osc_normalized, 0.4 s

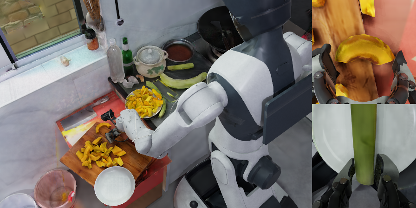R 225 -126 43, 24 42 -87, 68 -72 -16, 34. L 431 395 -108, 38 18 -91, 12 -98 -14, 95. Camera -392 706 1326, 48 -35 -80, -58 -81 0

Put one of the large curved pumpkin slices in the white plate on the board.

[0.000, 0.000, 0.000, 0.000, 0.000, 0.000, 0.19, -0.049, 0.142, 0.256, 0.003, -0.001, 0.000, -0.30]
